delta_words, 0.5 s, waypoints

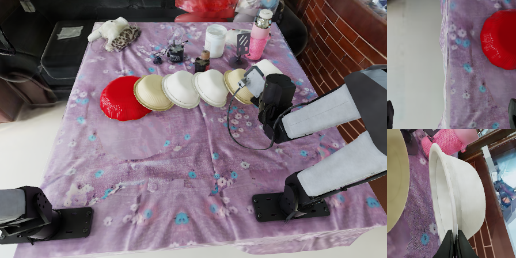R 273 450 490, 29 23 93, 49 -87 6, 4. L -401 254 342, -5 88 48, 100 0 10, 98. Camera 561, 4 83 55, 100 -5 0

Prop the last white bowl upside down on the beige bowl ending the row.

R right 6 down 20 near 10 tipnear 1 cw 2 tipright 5 close 4 L near 1 tipaway 0 open 1
